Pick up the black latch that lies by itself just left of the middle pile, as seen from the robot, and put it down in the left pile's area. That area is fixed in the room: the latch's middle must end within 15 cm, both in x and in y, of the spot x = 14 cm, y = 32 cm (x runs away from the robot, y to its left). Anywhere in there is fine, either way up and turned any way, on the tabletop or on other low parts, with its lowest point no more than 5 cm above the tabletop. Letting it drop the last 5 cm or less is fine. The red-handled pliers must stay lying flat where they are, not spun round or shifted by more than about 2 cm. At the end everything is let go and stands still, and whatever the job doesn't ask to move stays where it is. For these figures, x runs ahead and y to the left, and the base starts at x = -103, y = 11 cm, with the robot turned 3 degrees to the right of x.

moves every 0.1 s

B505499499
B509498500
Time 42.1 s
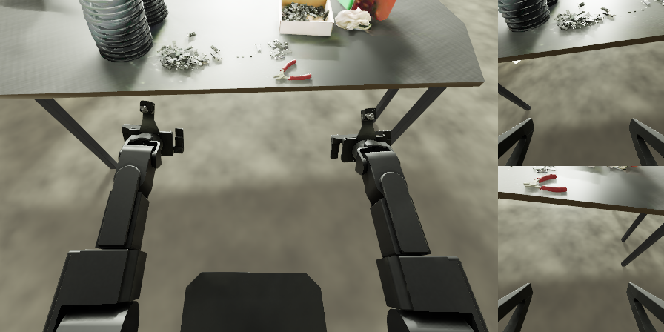C561 R575625348507552585599485501099e583603230 L438622350491550586599514502099e434603231

R501498501 B514496500
B518495500
B520494500
B520494500
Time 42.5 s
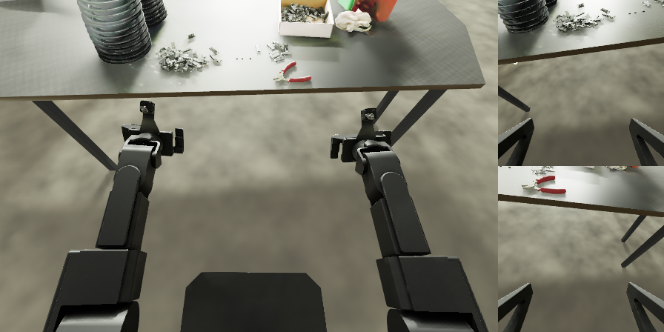C561 R575625348507552585599485501099e583603230 L438622350491550586599514502099e434603231

B520494500
B520495500
B520495500
B520495500
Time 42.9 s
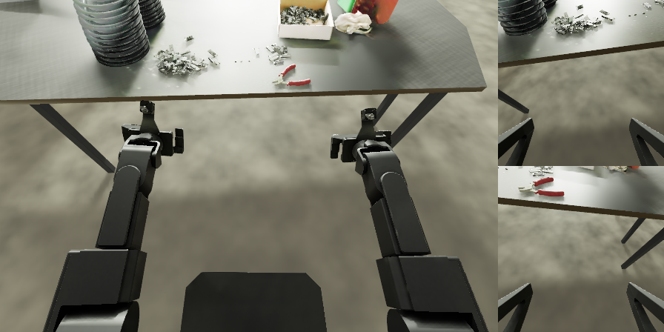C561 R575625348507552585599485501099e583603230 L438622350491550586599514502099e434603231

B520495500
B520494500
B520494500
B520494500
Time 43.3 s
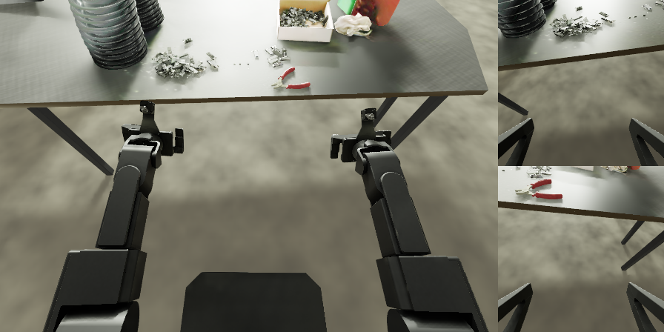C561 R575625348507552585599485501099e583603230 L438622350491550586599514502099e434603231

B520494500
B519495500
B519495500
B519495500
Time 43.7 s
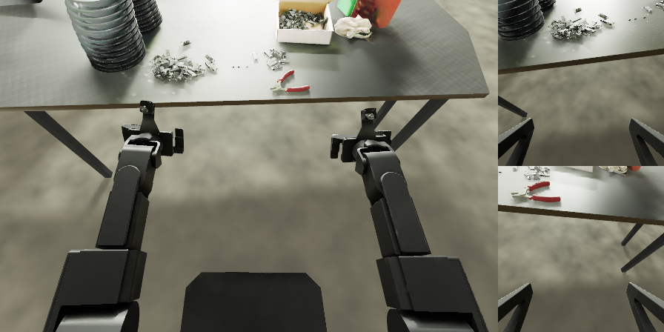C561 R575625348507552585599485501099e583603230 L438622350491550586599514502099e434603231

B520494500
B520494500
B520494500
B520494500
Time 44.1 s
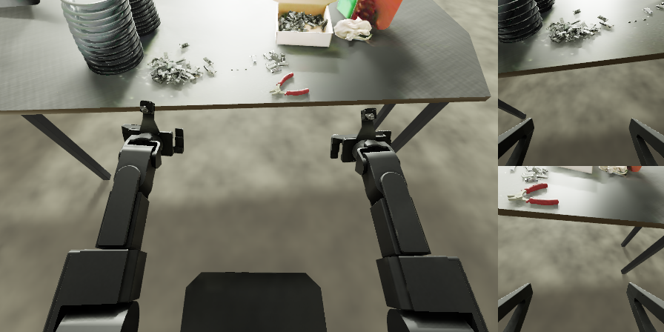C561 R575625348507552585599485501099e583603230 L438622350491550586599514502099e434603231

B520495500
B520495500
B520495500
B520494500
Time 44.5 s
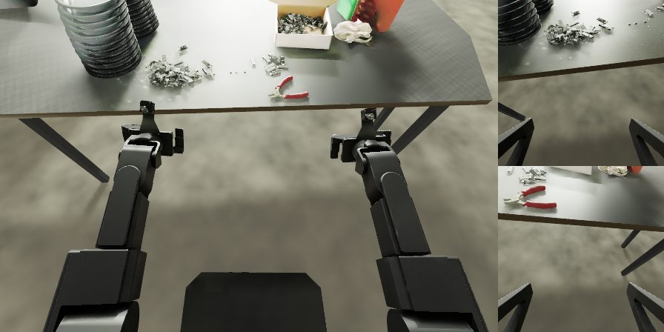C561 R575625348507552585599485501099e583603230 L438622350491550586599514502099e434603231

B520494500
B520494500
B520494500
B520494500
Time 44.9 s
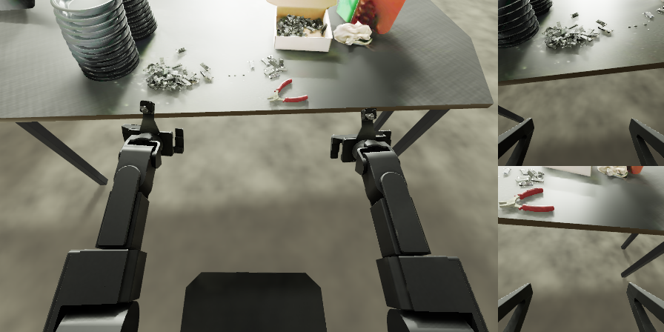C561 R575625348507552585599485501099e583603230 L438622350491550586599514502099e434603231

B519495500
B519495500
B519495500
B520494500
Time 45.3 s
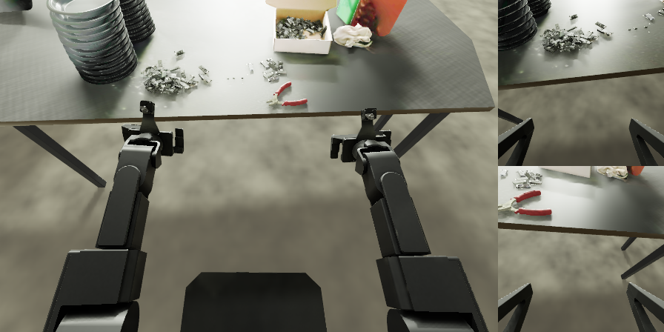C561 R575625348507552585599485501099e583603230 L438622350491550586599514502099e434603231

B520494500
B520494500
B520494500
B520495500
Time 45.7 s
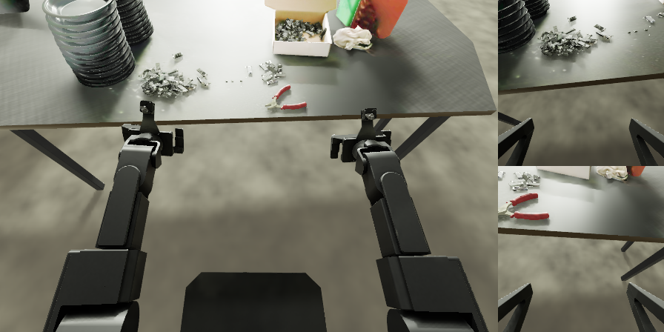C561 R575625348507552585599485501099e583603230 L438622350491550586599514502099e434603231

B520495500
B520495500
B520494500
B520494500
